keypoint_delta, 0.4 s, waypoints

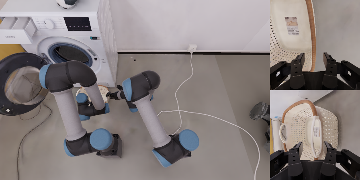R -253 1189 589, -74 64 23, 64 77 -8, 45. L -455 1190 505, -22 95 20, -13 18 -98, 41. Camera 1373, -1 87 48, 100 1 0

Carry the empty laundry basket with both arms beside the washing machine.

R477523510503503499497496500 L495533505501502496502500505
